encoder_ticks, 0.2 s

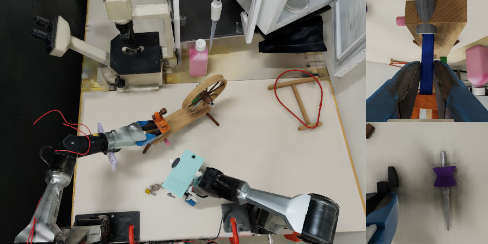R joints 62 79 -43 8 47 141, 86 -40 19, 1 25 -97, 80 -59 -14, 15. L joints 0 77 -48 -53 54 47, 310 52 157, 31 -71 -64, 90 43 -5, 16. Camera 46 -24 984, 32 -1 -95, -7 -100 -1
2755,2949,1555,2144,2580,3653,15,2050,2926,1501,1444,2657,2579,16

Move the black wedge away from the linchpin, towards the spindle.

2755,2952,1551,2145,2581,3653,0,2050,2926,1501,1444,2657,2579,0
